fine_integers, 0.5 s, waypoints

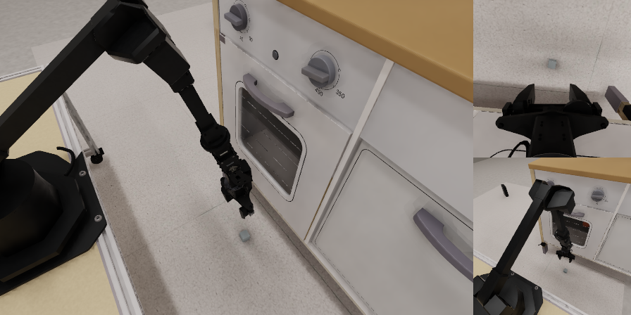R 330 -43 192, 11 -2 -99, -10 99 -3, 51. Camera 151 -314 742, 35 54 -76, 84 -54 0
33036,-4295,19159,-1571,30275,-355,5071

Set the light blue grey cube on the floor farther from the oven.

35724,-4600,6540,1439,27909,-227,4970
